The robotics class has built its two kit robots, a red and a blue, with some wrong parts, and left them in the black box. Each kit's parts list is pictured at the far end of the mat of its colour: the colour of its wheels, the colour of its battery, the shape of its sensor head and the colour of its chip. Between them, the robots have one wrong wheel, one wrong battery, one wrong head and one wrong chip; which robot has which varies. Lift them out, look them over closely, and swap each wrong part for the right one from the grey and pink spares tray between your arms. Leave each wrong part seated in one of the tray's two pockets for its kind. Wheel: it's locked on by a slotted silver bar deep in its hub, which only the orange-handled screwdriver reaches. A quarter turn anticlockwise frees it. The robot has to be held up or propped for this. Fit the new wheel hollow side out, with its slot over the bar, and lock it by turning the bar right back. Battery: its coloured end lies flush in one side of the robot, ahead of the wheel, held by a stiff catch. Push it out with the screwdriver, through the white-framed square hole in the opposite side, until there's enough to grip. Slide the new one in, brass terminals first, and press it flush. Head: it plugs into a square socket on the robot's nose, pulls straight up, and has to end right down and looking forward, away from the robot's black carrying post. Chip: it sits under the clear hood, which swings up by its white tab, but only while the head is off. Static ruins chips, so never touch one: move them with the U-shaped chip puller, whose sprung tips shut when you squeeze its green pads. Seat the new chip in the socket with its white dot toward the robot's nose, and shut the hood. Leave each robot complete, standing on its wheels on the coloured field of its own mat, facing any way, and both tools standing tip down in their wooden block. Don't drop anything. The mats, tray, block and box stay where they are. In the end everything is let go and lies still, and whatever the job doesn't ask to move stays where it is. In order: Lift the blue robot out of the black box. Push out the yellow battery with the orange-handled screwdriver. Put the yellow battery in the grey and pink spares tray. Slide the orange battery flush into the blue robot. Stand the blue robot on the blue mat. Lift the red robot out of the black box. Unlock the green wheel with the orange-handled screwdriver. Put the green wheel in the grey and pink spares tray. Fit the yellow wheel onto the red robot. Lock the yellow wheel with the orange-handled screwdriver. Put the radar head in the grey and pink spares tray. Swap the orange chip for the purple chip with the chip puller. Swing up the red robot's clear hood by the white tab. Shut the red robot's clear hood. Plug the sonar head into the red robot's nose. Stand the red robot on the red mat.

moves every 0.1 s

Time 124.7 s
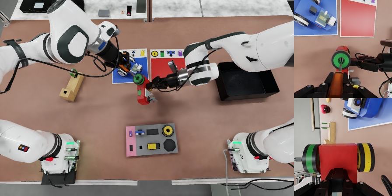C569 R506696341409542498542591501019e620575299 L481660347542591499591458502020e386562255

hold
L501504500502500500490
L502509500503501500490
L504512501503501500490
L506514501503501500490
L508514501
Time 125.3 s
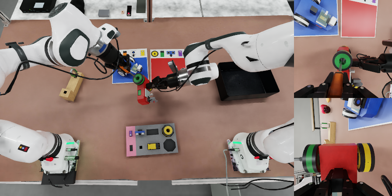C569 R506696341409542498542591501019e620575299 L481662347542591500591458501020e386562255

L510514502
L509512503
L509509504
L509507504
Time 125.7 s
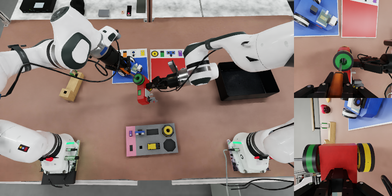C569 R506696341409542498542591501019e620575299 L481664346541591501591459501020e387562254

L509506505
L509506505
L509506504
L508506503
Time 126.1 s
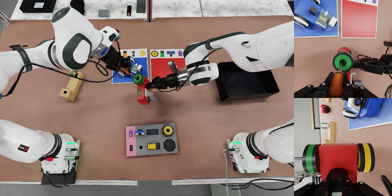C569 R506696341409542498542591501019e620575299 L482665347542591501591458500020e387562255

L507504503
L505501502
L503498502
L502497501
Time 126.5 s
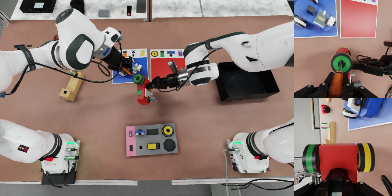C569 R506696341409542498542591501019e620575299 L483666347542591501591458500020e388562258

L500497500
L499498500
L498499499
L498499499
L498500499
L498500499
L498500499
L498500499
L498500499
L498500499
L499501499
L500502500
L500502500
L500503500
L501503500
L501504500
L501504500
L502505500
L502505500
L503505500
L503505500
L504505500
L503506500
L503507500
L503507500
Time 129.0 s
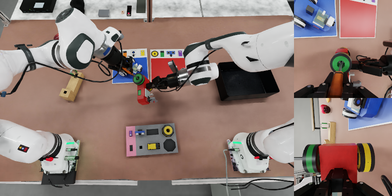C569 R506696341409542498542591501019e620575299 L484666347542591500591458500020e388562258

L503506500
L503505501
L503505501
L503504501
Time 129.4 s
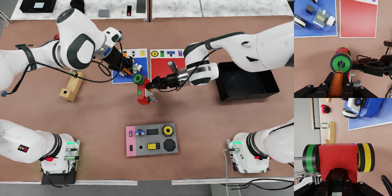C569 R506696341409542498542591501019e620575299 L484667347542591500591458500020e388562259

L503503501
L502502501
hold
hold
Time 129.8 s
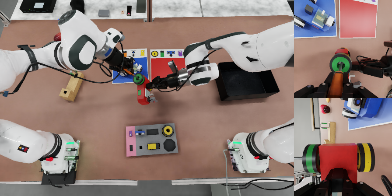C569 R506696341410543498543591501019e620575299 L485668347542591501591458500020e388562259

hold
hold
L500500500498494500490
L500500500495488500490
L499500499490476500490
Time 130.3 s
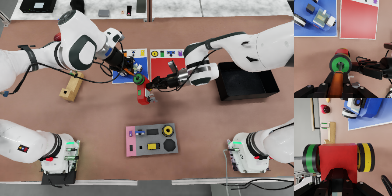C569 R506696341410543498543590501019e620575299 L485668347542591501590458506020e388562259

L499501499485467500490
L499501499482461499490
L499500500481459499490
R498499501 L499499500481457499490
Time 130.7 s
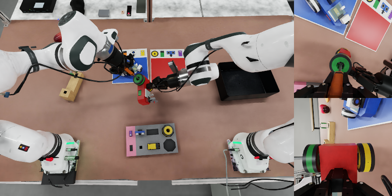C569 R506696341410543498543590500019e620575299 L485668347543590501580462546020e389562259

R498498501 L499499500480457500490
R497498501 L499498499480457500490
R497498501 L499498499480457500490
R497497500 L498497499480456500490
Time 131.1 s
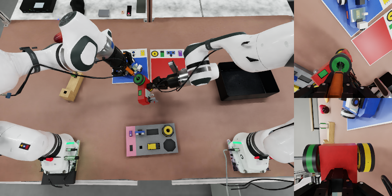C569 R506696341410543498543590500019e620575299 L485669347543590501551475582020e390562259

R497497500 L498497499480456500490
R497497500 L498497499480456500490
R497497500 L498497499480457499490
R497497500 L498497499481460499490
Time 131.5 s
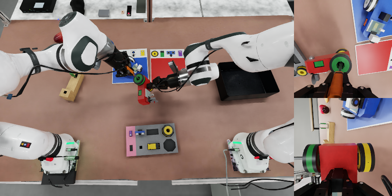C569 R506696341410543498543590500019e620575299 L485669347543590501511494599020e391563258

R497497500 L498497499482462499490
R496497500 L498497499486470500490
R496497500 L498497499489477500490
R497498500 L498497498493486500490
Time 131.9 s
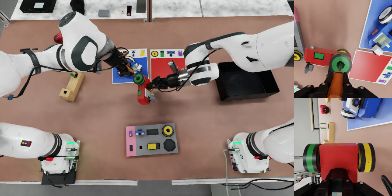C569 R506696341410543498543590500019e620575299 L485669348543590501484506598020e392563257

R497498500 L499497498495491500490
R497499500 L498497498500500501490
R498499500 L498496498503507501490
R498499499 L498496498505512501490
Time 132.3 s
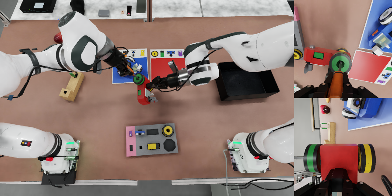C569 R506696342410543498543590500019e620575299 L485668348543590502483506598020e392563257

R498500499 L497495498506514501490
L496493497504510501490
L495491497502506501490
L491482497500503501490
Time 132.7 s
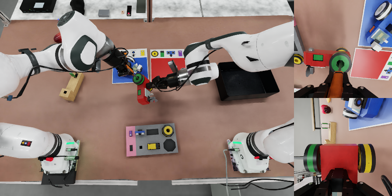C569 R505695341409542498542591501019e620575299 L485667348543590502492502600020e392563256

L486474497
R501503500 L485470498
R505507501 L483468499
R509510502500501497490 L485475499
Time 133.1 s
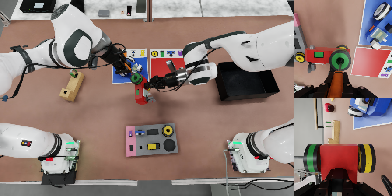C569 R503693341408540497540592502019e619575299 L483662347544590501492503600020e391563253

R511512502499502497490 L487483499
R511511502499502497490 L490489499
R509510502499501497490 L491492498
R506506501 L491493498
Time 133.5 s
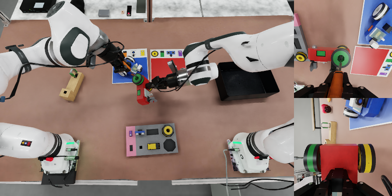C569 R505695341409542498542591501019e619575299 L482660347544590501492502600020e390563251

R502503501 L491493498
L492494500
L493495501
L495497501
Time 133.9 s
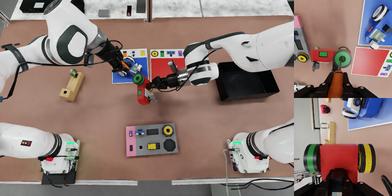C569 R506696341410543498543590500019e619575299 L480658347543590501493503600020e390563249

L497500501
hold
hold
hold
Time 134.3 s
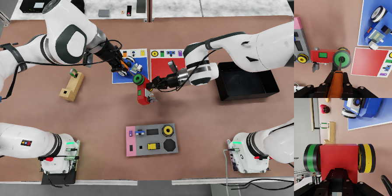C569 R506696341410543498543590500019e619575299 L480658347543591501493502600020e390563249

hold
hold
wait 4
L492502502501504501490
L483502503503507502490
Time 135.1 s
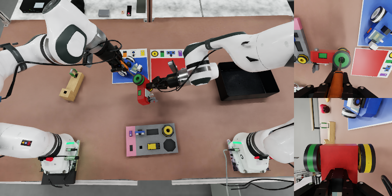C569 R506696341410543498543590500019e619575299 L479658347542591501495501600020e389563249

L462501507506516503490
L445500509508522505490
L427499511511529506490
L416496510513533507490
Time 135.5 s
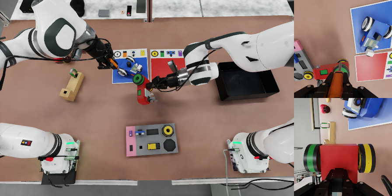C569 R506695341410543498543590500019e619575299 L463659352537593498518495598020e387563249

L411495505514536508490
L410495501514537508490
L411495492513538508490
L413496485512538507490
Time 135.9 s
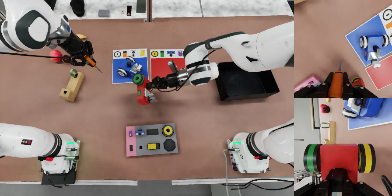C569 R505695341410543498543590500019e619575299 L435659354527596497555488583020e383564243

L414496478511538507490
L415496474510539507490
L416497472509540507490
L417499473508540506490
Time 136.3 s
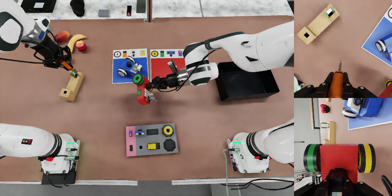C569 R505696341410543498543590500019e619575300 L410659349518598495581488558020e380566235

L422512475507542506490
L425524478507544506490
L441544483505543506490
L455557488505542505490
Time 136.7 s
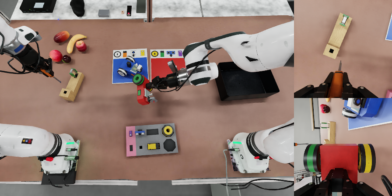C569 R505696341410543498543590500019e619575300 L383667342507600494599494513020e376569229

L471560494504535504490
L481557497503529504490
L490549501502521503490
L495542504502515502490
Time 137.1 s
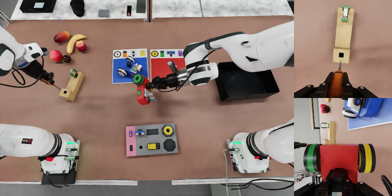C569 R505696341410543498543590500019e619575300 L375683340501600495599499486020e375568232

L499534505501510500490
L501529505501506499490
L502519505501504499490
L503511506502503499490
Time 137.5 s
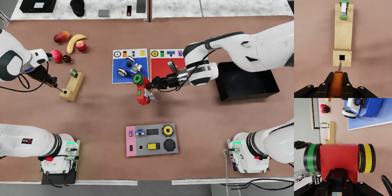C569 R505696341410543498543590500019e619575300 L374691340500600494598499481020e375566237

L503505506502503500490
L503502505502502499490
L503501505502502499490
L504501505502502499490
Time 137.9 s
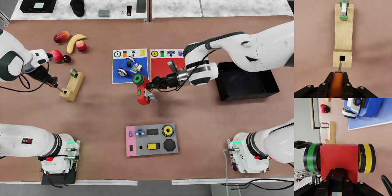C569 R505696341410543498543590500019e619575300 L374691340500600495598499481020e375566238

L504501504
L503502502
L502502501
hold
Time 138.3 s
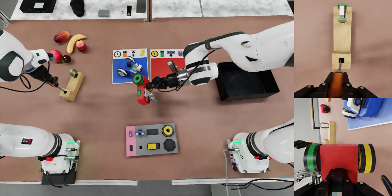C569 R505696341410543498543590500019e619575300 L375691341500600496598499479020e374566238

hold
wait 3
L500504500
L501509499
L501511499
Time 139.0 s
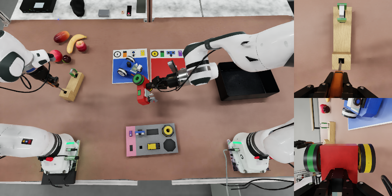C569 R505696341410543498543590500019e619575300 L375692341500600496598499479020e374566239

L500511499
L500510499
L500508499
L500507499
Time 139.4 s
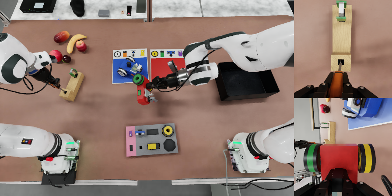C569 R505696341410543498543590500019e619575300 L375695341500600496598499479020e375565241

L500507499
L500505499
L500503499
hold
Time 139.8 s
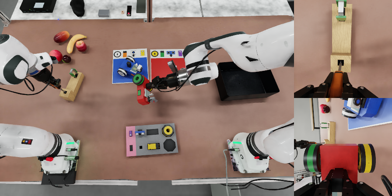C569 R505696341410543498543590500019e619575300 L375697341500600496598499479020e375564242

hold
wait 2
L500509500
L500518500
L500528500
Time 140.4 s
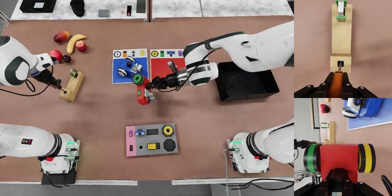C569 R505696341410543498543590500019e619575300 L376698341501600497598499479020e375564243

L499536499
L499534499
L499530500
L499523501
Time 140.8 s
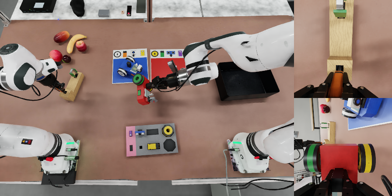C569 R505696341410543498543590500019e619575300 L375709341501600497598499479020e375563253

L499516501
L500512501
L500510501
L500506501
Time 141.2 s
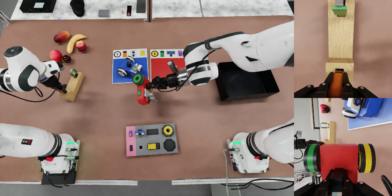C569 R505696341410543498543590500019e619575300 L375712341500600496598499479020e376562259

L500504501
L500502501500500500521
L500501501500500500521
L500500500500500500521
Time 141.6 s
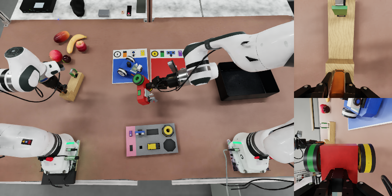C569 R505696341410543498543590500019e619575300 L375713341500600496598499479034e376562260

L500500500500500500513
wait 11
L500492500
L500484501
L500473501
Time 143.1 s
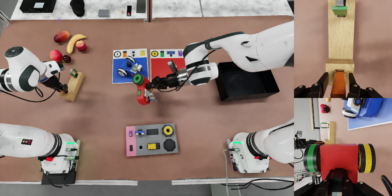C569 R505696341410543498543590500019e619575300 L375713341500600496598499479041e376562259

L500463501
L501456501
L501452500
L502452499
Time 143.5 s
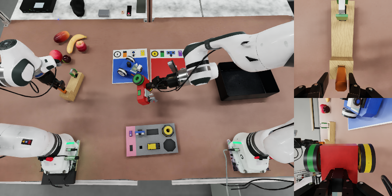C569 R505696341410543498543590500019e619575300 L375705342501600495598498479041e375563252

L502452498
L516457502500496499540
L531461505500492497540
L556470511499485494540
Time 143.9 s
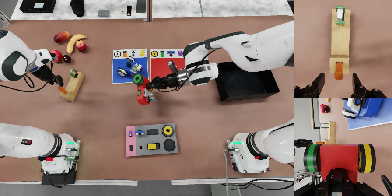C569 R505696341410543498543590500019e619575300 L377694343502600496598498480056e374564243

L575477514498480492529
L586481517496477491516
L590484518495476491500
L590487520494476490500
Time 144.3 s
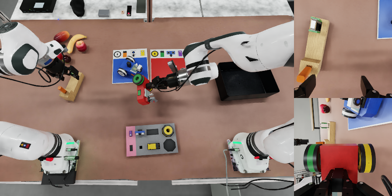C569 R505696341410543498543590500019e619575300 L403687348513599498599487503084e375564245

L590489522494475490500
L590490521494475490500
L591491519494475490500
L593490513493475490500
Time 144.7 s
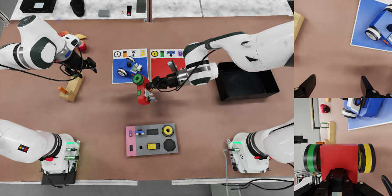C569 R505696341410543498543590500019e619575300 L429684354524597498594477526084e378562254

L594488507492475489500
L595487499492475489500
L594485493491476489500
L592485488491476489500
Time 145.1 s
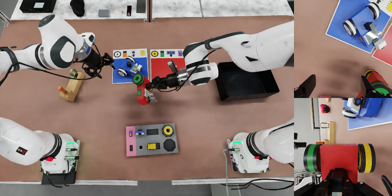C569 R505696341410543498543590500019e619575300 L456681353534594499582471549084e382562261

L591484485491477489500
L581487485491479490500
L573489486492482491500
L559497490493486492500
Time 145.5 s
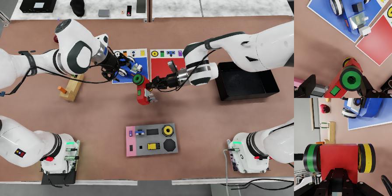C569 R505696341410543498543590500019e619575300 L478678349543590501569467565084e387562264

L549503493494488494500
L536510496495492496500
L528513498496494497500
L520509499496496497500
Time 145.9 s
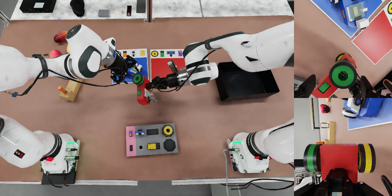C569 R505696341410543498543590500019e619575300 L486681348545589501564467569084e390563268

L515503499497497498500
L512498499498497498500
L511495498498498498500
L510494497498498498500
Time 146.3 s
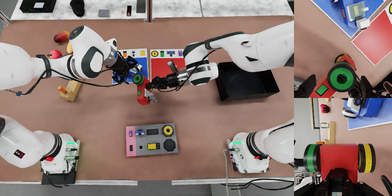C569 R505696341410543498543590500019e619575300 L487682348545589501563467570084e391563270

L510495497498498498500
L509496497498498498500
L506497497
L503499498
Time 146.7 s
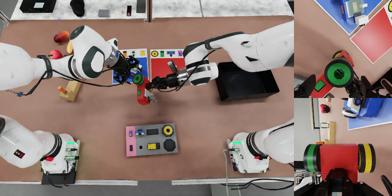C569 R505696341410543498543590500019e619575300 L490681348547588501562467571084e392563270

hold
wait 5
L501505501499499500500
L503511501
L506517501499498500500
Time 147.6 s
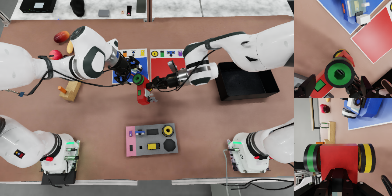C569 R505696341410543498543590500019e619575300 L490682347547588500561468573084e392563271

L509520502
L510518503
L509515503
L506509503
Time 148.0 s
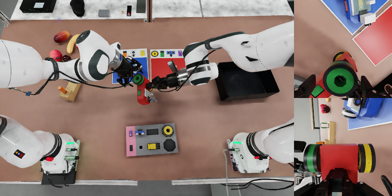C569 R505696341410543498543590500019e619575300 L492688347547588499559470574084e395564275

L504504503
L502501503
L501499502
L501499502
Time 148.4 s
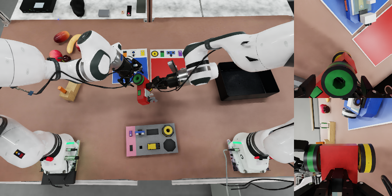C569 R505696341410543498543590500019e619575300 L493688347547588499559470575084e396564276

hold
hold
hold
hold
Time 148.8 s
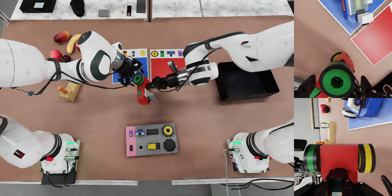C569 R505696341410543498543590500019e619575300 L493688348547588500560468574084e396564276

L498502499
L498502499
L497502499
L498501499
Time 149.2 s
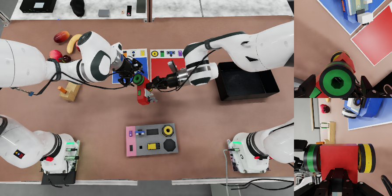C569 R505696341410543498543590500019e619575300 L493688348547588500560468573084e396564276

hold
hold
hold
hold
L499500500500500500460
